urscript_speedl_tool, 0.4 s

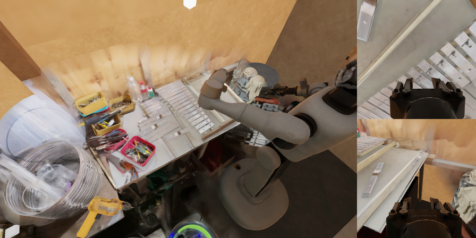R 714 929 924, -62 57 54, 65 -1 76, 45. L 166 965 832, -31 95 8, -23 0 -97, 45. Camera 1079, -1 81 58, 100 1 0

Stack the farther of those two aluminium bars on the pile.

speedl(in_tool([0.000, 0.000, 0.000, 0.00, 0.00, 0.00]), a=5) # right
rq_move(141) # right
speedl(in_tool([-0.117, 0.078, 0.039, -0.09, -0.04, -0.30]), a=5) # left
rq_move(139) # left
